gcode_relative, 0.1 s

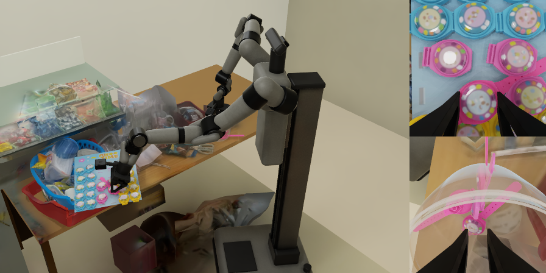R 153 -391 104, 0 2 -100, 82 -58 -2, 19. L 646 170 176, 48 5 -88, 8 -100 -1, 38. Camera 427 1519 1322, -9 -82 -56, -99 11 0

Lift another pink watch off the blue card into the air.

T1 G91 G1 X6.3 Y5.1 Z25.4 A0.6 B0.0 C0.3 S38.1
T2 G91 G1 X-4.3 Y-20.3 Z6.7 A0.0 B-2.1 C-2.2 S27.1
